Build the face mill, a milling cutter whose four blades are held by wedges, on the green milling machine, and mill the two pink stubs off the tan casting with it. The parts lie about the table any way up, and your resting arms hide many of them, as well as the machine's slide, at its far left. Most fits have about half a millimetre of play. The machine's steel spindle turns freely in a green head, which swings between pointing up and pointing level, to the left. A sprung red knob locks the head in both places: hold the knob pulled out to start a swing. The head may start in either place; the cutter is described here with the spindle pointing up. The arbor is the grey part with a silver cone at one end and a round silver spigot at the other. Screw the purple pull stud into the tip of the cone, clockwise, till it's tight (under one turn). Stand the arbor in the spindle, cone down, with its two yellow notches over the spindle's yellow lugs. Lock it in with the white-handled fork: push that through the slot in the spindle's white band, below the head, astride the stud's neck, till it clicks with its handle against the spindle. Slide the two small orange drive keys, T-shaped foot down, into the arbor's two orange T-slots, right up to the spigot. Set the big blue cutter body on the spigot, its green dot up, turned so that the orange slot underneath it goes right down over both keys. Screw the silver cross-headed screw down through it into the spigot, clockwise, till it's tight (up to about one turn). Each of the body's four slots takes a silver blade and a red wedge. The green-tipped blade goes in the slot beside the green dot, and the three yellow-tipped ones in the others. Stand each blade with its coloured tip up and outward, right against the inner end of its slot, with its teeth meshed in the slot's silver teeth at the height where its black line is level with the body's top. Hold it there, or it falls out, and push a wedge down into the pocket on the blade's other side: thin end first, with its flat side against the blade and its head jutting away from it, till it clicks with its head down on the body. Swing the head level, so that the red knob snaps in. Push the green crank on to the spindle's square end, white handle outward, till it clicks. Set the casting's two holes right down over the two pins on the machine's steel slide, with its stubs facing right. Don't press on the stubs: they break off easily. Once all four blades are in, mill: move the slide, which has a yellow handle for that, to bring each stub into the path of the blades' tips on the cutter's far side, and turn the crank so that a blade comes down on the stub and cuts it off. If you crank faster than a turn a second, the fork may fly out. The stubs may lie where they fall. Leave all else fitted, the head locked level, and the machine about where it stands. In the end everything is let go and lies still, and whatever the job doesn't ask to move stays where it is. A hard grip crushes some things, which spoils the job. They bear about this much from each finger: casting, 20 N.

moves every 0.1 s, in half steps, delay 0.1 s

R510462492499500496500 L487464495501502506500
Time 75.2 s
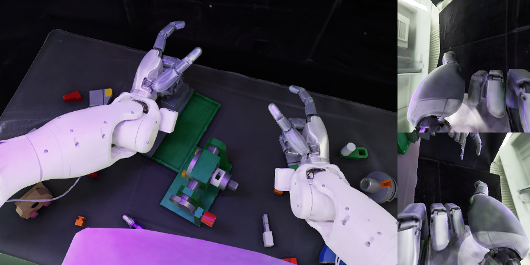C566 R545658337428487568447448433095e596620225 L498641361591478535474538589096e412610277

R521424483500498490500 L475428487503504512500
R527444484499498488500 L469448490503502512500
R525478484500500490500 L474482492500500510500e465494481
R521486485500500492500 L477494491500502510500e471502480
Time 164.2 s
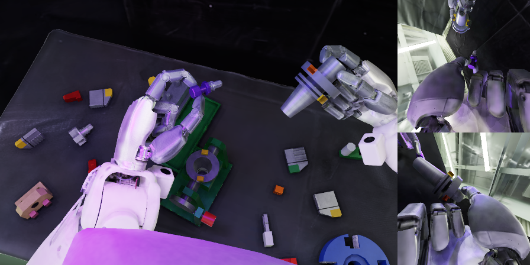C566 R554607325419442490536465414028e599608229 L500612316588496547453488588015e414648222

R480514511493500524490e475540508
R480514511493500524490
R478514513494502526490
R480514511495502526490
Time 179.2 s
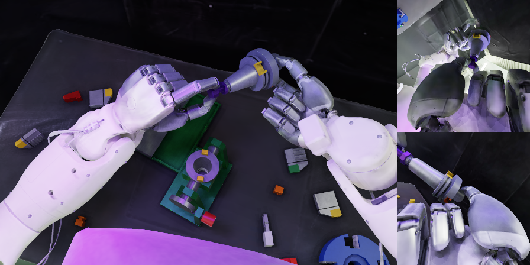C566 R535620336439467572532407484028e600616221 L507617320595508529501403525014e408637250

hold
R502498500490498494490 L500500502510502506490
R500498500481496490490 L500500502519504512490
R500498502479496488490 L500500502523504513490
R500498502479496488490 L498500502523504513490e480466531
R498496500481496488490 L498500502521504514490e477460534
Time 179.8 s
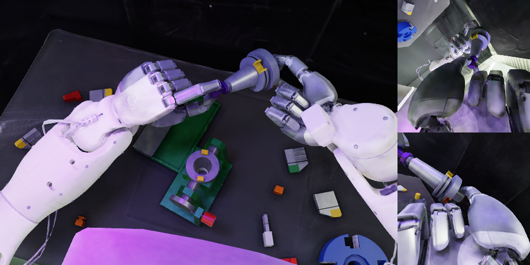C566 R535620336435482574525403498028e601611224 L507617320595512528510401511014e408635253

R498496500481496488490e509442523 L498500502523504513490
R500498500481496488490e508436525 L500500502523504513490
R502494502481496488490 L500500502521504514490e487468525
R500496502488498494490 L498500502512502508490e486472520
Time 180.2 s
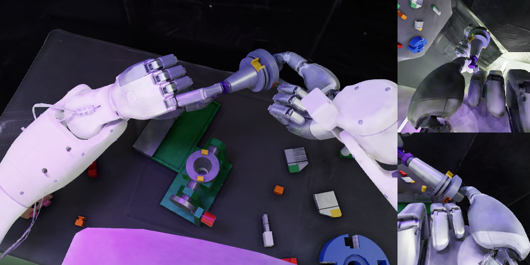C566 R535620336432499574516402514028e602602228 L507617320595517527520402493014e405629258

R498496502
hold
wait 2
L500502500500500500520
L500502500500500500520
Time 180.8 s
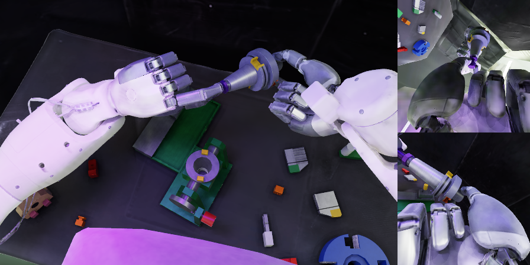C566 R535620337432503573514402516027e602600230 L507616321594518528522403490015e404626260

L500500500500500500515
hold
hold
hold
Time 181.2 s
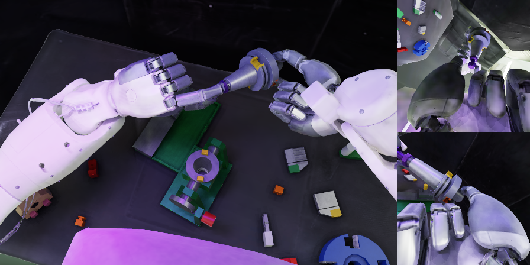C566 R535620337432502573514402516027e602600229 L507617321594518528522403490030e404626260

hold
R500500500512502506490 L500500500488498494500
R500500500521504512490 L500500498479496486500
R502504498521504514490 L502500498474494485500
R502502498521504514490e510510479 L502500500474494485500
R502504498521504514490e508508482 L500500500474494483500
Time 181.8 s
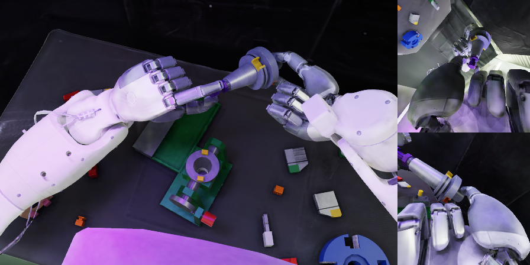C566 R535620337434488574521402503027e603605226 L507617320595515528514401504030e404628258

R502500500523504513490 L500500500474496483500e499510486
R500504498523504513490 L502500500474496485500e501512485
R502502498523506513490 L502500500474494485500
R502504498521504514490 L502500500474494483500
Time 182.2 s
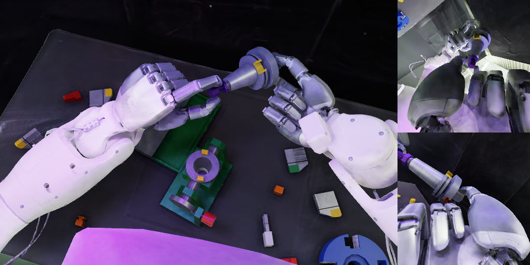C566 R535620336439466572532407483027e603609223 L507617320595508530501403526030e404631254

R500502498521504514490 L500500500474496483500
R500502498524504515490 L500500500474496485500
R498502498524504515490 L500500500474494485500e518534463
R498502498523504513490 L500500500472494484500e523538458
